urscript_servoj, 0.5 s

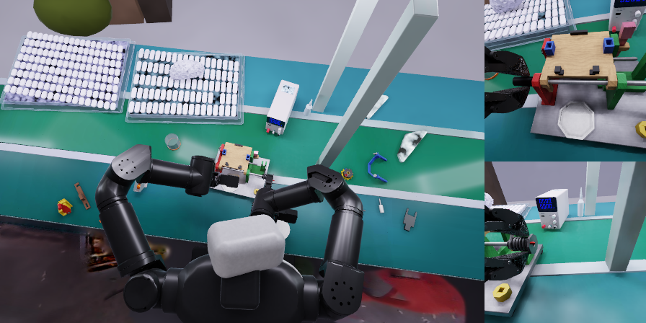R joints -82 -16 124 -107 77 -52 89, 433 -97 106, 81 -14 -57, -56 10 -82, 27. L joints 79 149 50 -114 60 57 15, 482 154 106, 50 -1 -86, -85 14 -50, 18. Camera 49 -5 1389, 34 2 -94, 5 -100 0
servoj([-1.4343, -0.2787, 2.1703, -1.8656, 1.3504, -0.9113, 1.5529]) # right
rq_move(182) # right
servoj([1.3801, 2.6062, 0.8647, -1.9925, 1.0421, 0.9930, 0.2611]) # left
rq_move(206) # left

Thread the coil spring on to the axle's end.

servoj([-1.4145, -0.2470, 2.1403, -1.8268, 1.3378, -0.9358, 1.5593]) # right
rq_move(255) # right
rq_move(255) # left
